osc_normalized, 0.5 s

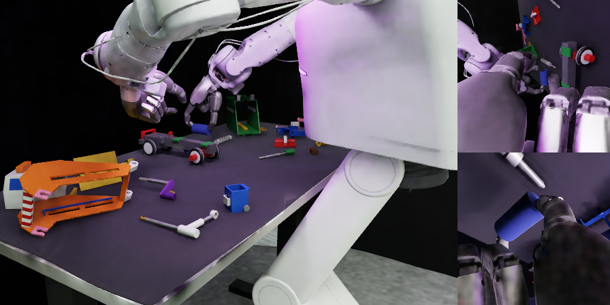R 591 -146 67, 1 -8 -100, -100 -1 -1, 56, tips -45 -62 203, -44 -130 201, -18 -75 99, 1 -78 91, 19 -87 80. L 433 157 182, -39 -81 -45, 74 1 -67, 28, tips -43 78 197, -42 113 197, -17 75 101, 3 76 93, 21 82 84. Camera -227 922 338, 54 -80 -26, -83 -56 0

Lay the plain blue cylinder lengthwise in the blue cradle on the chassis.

[-0.082, 0.152, 0.012, 0.167, -0.006, 0.007, 0.70, 0.000, 0.000, 0.000, 0.000, 0.000, 0.000, 0.000, 0.000, 0.000, 0.000, 0.000, 0.000, 0.000, 0.000, 0.000, 0.000, 0.000, 0.000, 0.000, 0.000, 0.000, 0.36, 0.000, 0.000, 0.000, 0.000, 0.000, 0.000, 0.000, 0.000, 0.000, 0.000, 0.000, 0.000, 0.000, 0.000, 0.000]
